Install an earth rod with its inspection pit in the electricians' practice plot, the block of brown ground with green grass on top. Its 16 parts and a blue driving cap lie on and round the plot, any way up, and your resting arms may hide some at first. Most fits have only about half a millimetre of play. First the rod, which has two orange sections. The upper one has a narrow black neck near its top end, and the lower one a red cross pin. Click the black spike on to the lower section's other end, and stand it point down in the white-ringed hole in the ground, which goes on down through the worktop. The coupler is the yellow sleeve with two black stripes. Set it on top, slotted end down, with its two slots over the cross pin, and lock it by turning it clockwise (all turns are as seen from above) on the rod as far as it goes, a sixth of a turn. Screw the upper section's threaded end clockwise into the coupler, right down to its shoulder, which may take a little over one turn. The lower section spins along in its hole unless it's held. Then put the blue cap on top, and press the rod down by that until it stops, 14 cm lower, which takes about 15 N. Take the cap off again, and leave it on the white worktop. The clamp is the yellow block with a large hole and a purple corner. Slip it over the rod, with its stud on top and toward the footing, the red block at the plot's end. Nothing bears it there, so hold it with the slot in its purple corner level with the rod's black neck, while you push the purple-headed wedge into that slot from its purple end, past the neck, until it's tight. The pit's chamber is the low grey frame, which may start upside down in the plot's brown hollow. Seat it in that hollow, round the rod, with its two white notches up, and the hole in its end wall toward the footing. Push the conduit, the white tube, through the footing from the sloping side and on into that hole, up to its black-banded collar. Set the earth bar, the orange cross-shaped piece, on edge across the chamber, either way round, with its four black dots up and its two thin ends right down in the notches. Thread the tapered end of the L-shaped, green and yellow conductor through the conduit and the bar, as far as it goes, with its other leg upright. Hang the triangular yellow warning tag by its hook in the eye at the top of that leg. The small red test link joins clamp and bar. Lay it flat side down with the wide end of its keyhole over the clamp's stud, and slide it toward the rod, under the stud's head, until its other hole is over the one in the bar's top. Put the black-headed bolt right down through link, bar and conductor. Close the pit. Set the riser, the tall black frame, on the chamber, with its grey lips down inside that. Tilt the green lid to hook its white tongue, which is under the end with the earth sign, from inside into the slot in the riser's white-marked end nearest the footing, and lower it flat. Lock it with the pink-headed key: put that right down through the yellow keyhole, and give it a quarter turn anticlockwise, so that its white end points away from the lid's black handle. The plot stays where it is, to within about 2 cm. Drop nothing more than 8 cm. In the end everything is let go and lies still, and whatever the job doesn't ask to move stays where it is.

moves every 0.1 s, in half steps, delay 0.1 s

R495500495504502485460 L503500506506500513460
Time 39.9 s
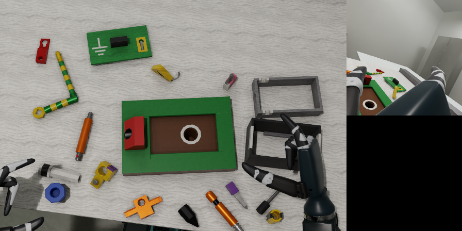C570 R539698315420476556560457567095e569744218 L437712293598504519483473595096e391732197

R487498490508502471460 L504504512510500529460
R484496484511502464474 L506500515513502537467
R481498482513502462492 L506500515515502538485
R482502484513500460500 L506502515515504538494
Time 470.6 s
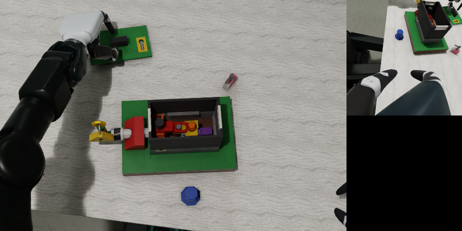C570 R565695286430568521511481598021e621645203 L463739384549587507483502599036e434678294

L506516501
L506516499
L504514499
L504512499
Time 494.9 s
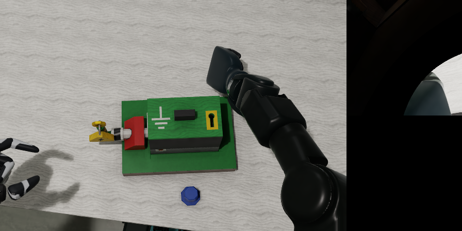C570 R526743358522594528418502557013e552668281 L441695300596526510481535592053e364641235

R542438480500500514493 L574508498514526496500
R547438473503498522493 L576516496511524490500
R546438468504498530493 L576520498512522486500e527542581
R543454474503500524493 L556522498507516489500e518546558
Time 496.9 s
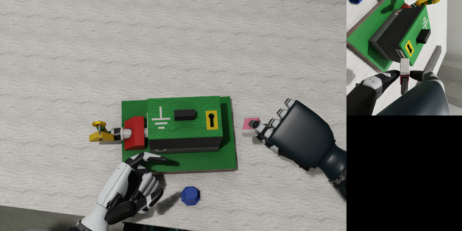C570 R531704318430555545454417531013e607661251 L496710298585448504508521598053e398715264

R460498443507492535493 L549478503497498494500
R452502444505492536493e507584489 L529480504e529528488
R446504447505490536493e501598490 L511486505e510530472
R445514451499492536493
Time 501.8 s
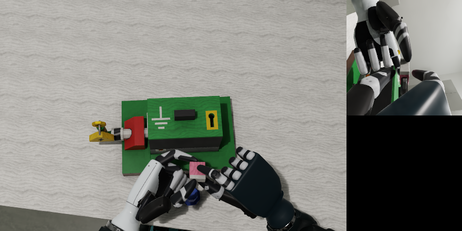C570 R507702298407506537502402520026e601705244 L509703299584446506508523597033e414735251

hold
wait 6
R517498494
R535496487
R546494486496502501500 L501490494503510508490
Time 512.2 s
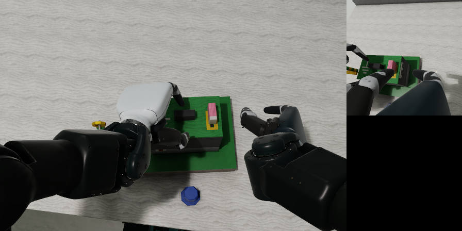C570 R534688325467572561595527519029e560610256 L501701322555583491493516598053e448611275

R429528514492496489500 L438488460485496492500
R427534512492494489500 L433486465487494490500
R443542510493496491500 L432488463486492488500e398496490
R455548508493498491500 L432490463484492486500e391504486
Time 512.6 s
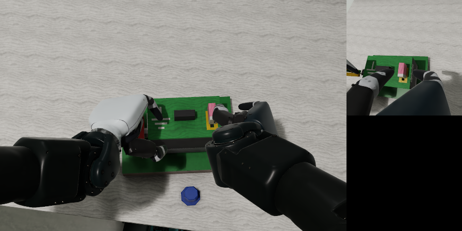C570 R523691328470575558595524518029e547611260 L490699314560579485491525596053e435608272

R473550508493500495500 L432490463483490482500
R487556508494500499500 L430494461483488482500
R499552508e474526520 L432494463485488482500
R501532506e475512507 L433492465487488478500e382530465
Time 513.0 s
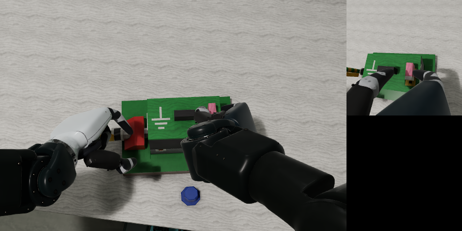C570 R517699329471578556596523518029e543618266 L477697307568571482488535593053e416609269

R498512500 L430492463487486476500e371542457
R496502499 L442496472487486480500
L443496469487484476500
L439494468488482471500
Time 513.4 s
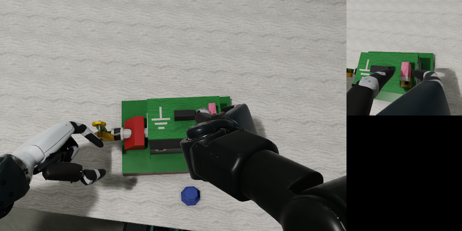C570 R518703330473578556596521518029e540619267 L466696302579559483486544588054e395616261

L433496467490478467500e383570427
L435496470491476467500e390580420
L440498474491476465500
L444500475493478465500
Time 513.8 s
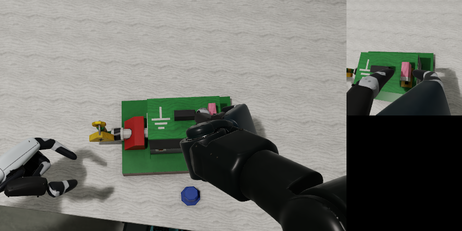C570 R518703330473578556596521518029e540619267 L454695296591541492484553583054e376627248

L446500477495476466500
L444500477496474468500
L446500477498474468500e455562409
L447500481498474468500
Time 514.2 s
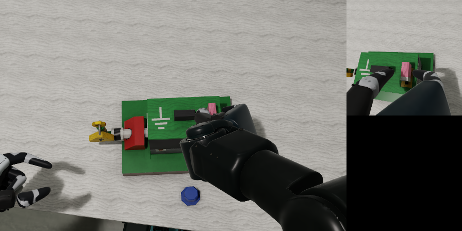C570 R518703330473578556596521518029e540619267 L444694293598521506483558580054e365638232

L435506485500472472500
L432508491503472477500
L453508494500480484500
L476510513500496502500
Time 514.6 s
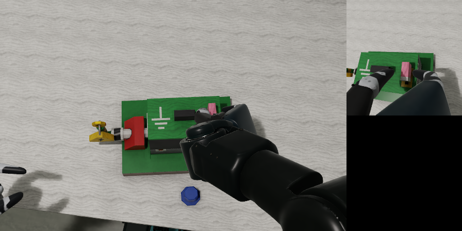C570 R518703330473578556596521518029e540619267 L434693291597503523480560578054e360645219

L490510528502506514500e506484529
L492508533504508516500
L495512523502506512500
L500512516499506510500
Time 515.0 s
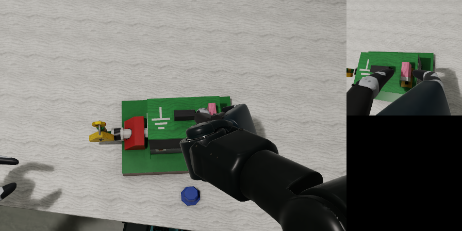C570 R518703330473578556596521518029e540619267 L431695295597509522477556579054e360644220

L508506513499508510500
L512502515499510510500
L512500515501510508500
L512498515503508508500
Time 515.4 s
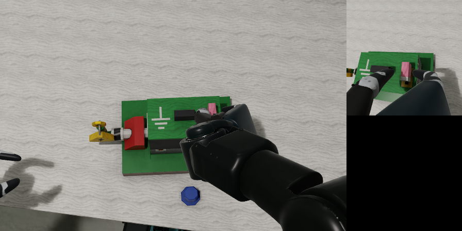C570 R518703330473578556596521518029e540619267 L432697298597516517477556580054e361643225

L512500513501508508500
L509498507501504504500
L504496503
hold
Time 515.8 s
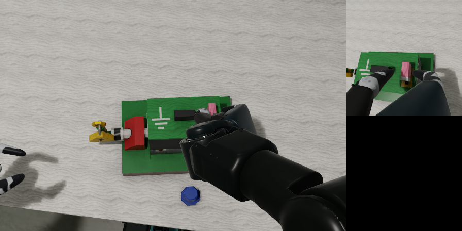C570 R518703330473578556596521518029e540619267 L433697300597519514477555581054e362642228

hold
R499512504500496500500
R497522506500492502500
R495526507500492502500
R496522503
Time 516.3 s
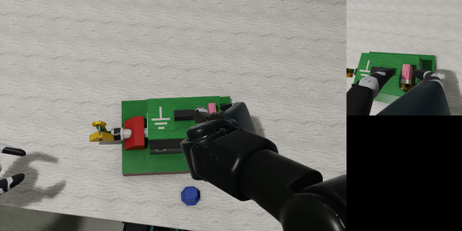C570 R517704331470578556595521521029e540620267 L433697300597519514477555581054e362642228

R496520503
R494518503
R497518504
R497516506
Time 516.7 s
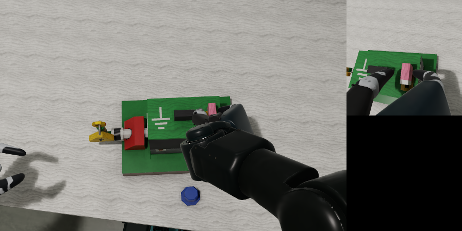C570 R516707331470578555595522521029e540623269 L433697300597519514478554581054e362642228

R497516504
R496512503
R498506502
hold
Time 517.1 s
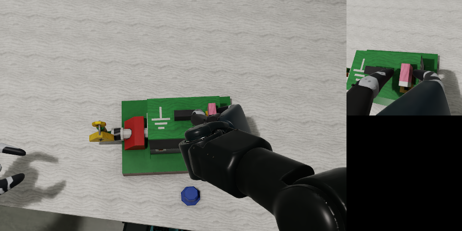C570 R516709332470578555595522521029e539624270 L433697300597519514478554581054e362642228

hold
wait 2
R500502500500498500468
R500502500500498500468
R500502498498500500491
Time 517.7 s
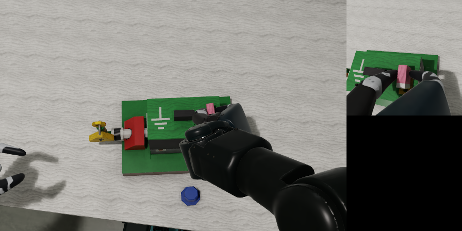C570 R516709333469578555595522522014e539624270 L433697300597519514478554581054e362642228

R500500498498500500491
R500500500500500500491
hold
hold
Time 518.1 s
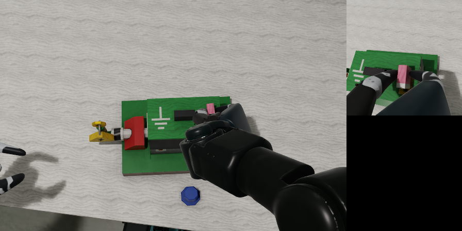C570 R516710333469578555595522522014e540624270 L433697300597519514478554581054e362642228

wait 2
R500504498498496500491
R497506496498490500491
R497506496498482500491
R497504496498476502491
R497502496498470502491
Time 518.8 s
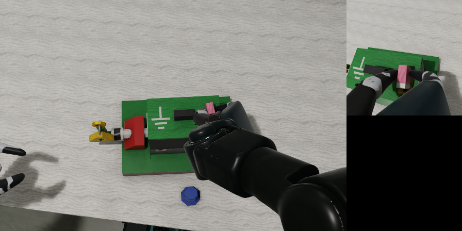C570 R516710333465578552593521531014e541624270 L433697300597519514478554581054e362642228

R498500498498468502491
R500502498498472502491
R500500498500476502491
R500500498500478502491e507492493
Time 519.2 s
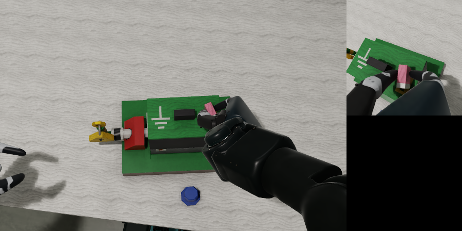C570 R515710333455578543584521550014e547624270 L433697300597519514478554581054e362642228

R500500498498478502491e501490494
R496498499500478502491
R496498499500480502491
R498500498500480502492
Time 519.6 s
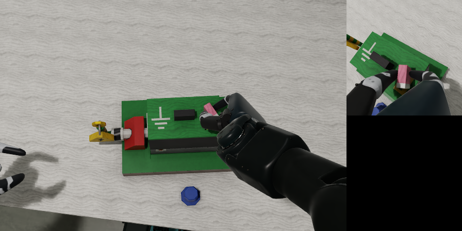C570 R514710333449578535575521562014e549623269 L433697300597519514478554581054e362642228

R498500498500480502492
R498500500500480502492
R498500500500480502492e506500499
R498500498498480502492e506500499
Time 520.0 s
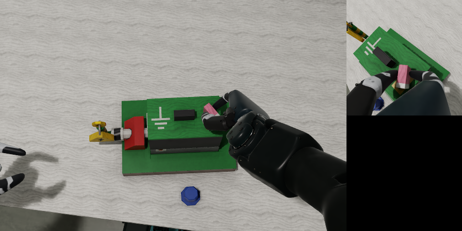C570 R514710332444578528565521573014e552623269 L433697300597519514478554581054e362642228

R498500498500478502492
R498498498500476502492
R496500499499474504492
R496500499498472502492
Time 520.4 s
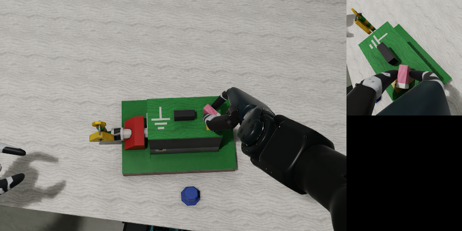C570 R513710332441578518552521583014e554624269 L433697300597519514478554581054e362642228

R496500499498468502492
R498500498501464504492
R498500500501464504492e539528507
R498500498499464504492e540532509
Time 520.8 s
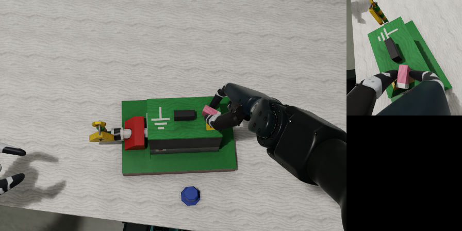C570 R513710331439579503530520593014e558626269 L433697300597519514478554581054e362642228

R500502498497466504492
R502502500497466504492
R500502500498466502492
R500502498500468502492e524538511
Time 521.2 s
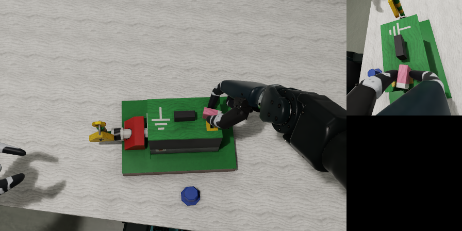C570 R512709330439578486505522597014e563631271 L433697300597519514478554581054e362642228

R500504498500470500492e524540511
R500502500497474504492
R500504498497474504492
R498504500498484502492
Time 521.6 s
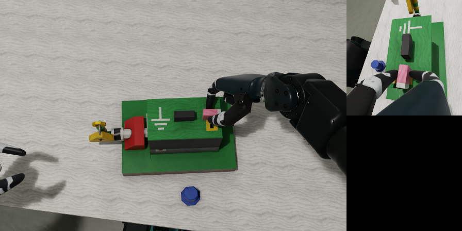C570 R512709329444578473484522596014e565637273 L433697300597519514478554581054e362642228

R500504502
hold
hold
hold
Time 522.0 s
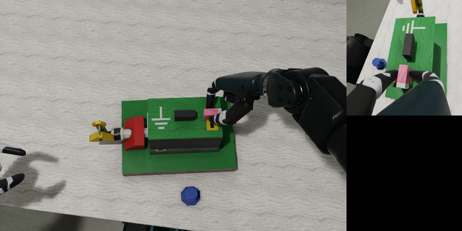C570 R512710329444577470480522595014e565640274 L433697300597519514478554581054e362642228

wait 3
R500500498500500500527
R500500500500500500527
R500498502500500500517
R500498502500500500506
hold
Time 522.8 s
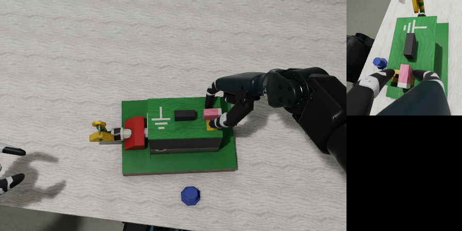C570 R512710329445577470479523595028e565640274 L433697300597519514478554581054e362642228

hold
R505482505
R511466509
R521452505
R524442499504502501500
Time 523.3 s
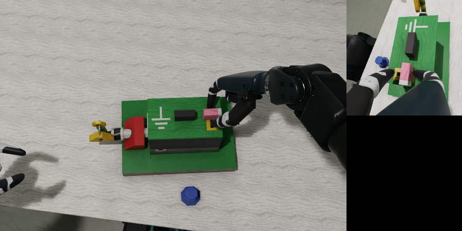C570 R513708329446577468479524595028e566639273 L433697300597519514478554581054e362642228

R537444487506504501500e554470466
R547450473506504501500e567468459
R557460460505506505500
R567466457506508503500
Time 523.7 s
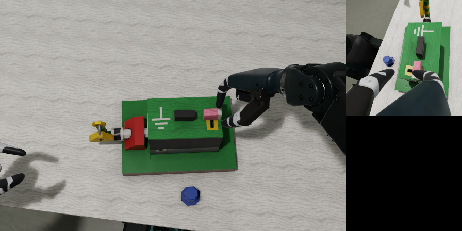C570 R518699325445578470478521595028e573634268 L433697300597519514478554581054e362642228

R559466462508508503500
R559468462508510503500
R561472459508510503500
R561474457508510503500e574490434
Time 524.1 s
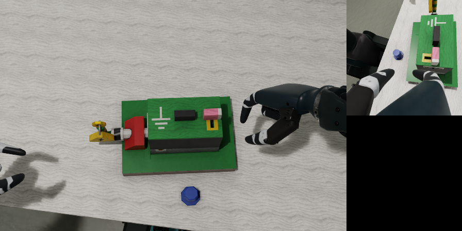C570 R528695316443578474481518597028e585628258 L433697300597519514478554581054e362642228

R563476457509512507500e577498427
R563480455510514511500
R565486455509514509500
R564490453509516509500
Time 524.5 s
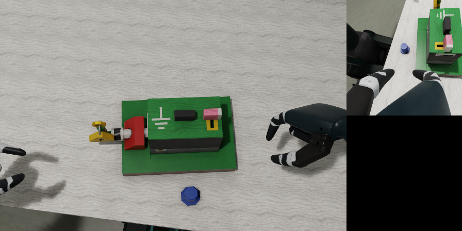C570 R539692307439577481485512598028e597627246 L433697300597519514478554581054e362642228

R564490453509518509500
R562492453509520509500
R563496455510522513500
R559500456510520513500e558540407
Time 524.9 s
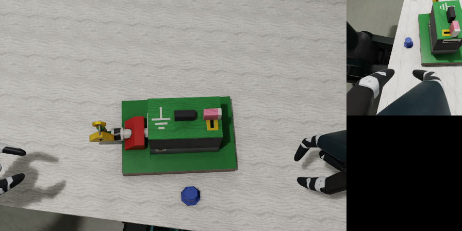C570 R549692299434575491495507600028e608629232 L433697300597519514478554581054e362642228

R557504460508520511500e551542412
R543504472505516509500
R533508477505516509500
R528510480505514507500
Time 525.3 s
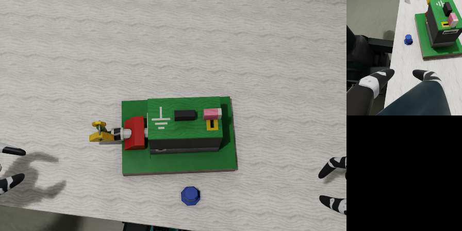C570 R558692292429571502504502600028e616635218 L433697300597519514478554581054e362642228

R523510479503512506500
R524510485501512506500
R521506489501508504500
R517506490503508504500
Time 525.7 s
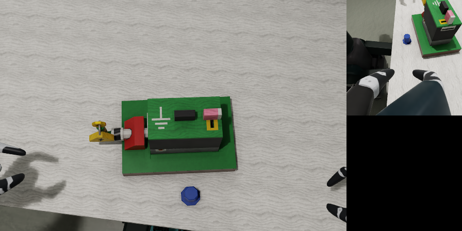C570 R562693289427568507510501599029e618638212 L433697300597519514478554581054e362642228

R515506490503508504500
R515506488501506504500
R515506490501506504500
R509502495
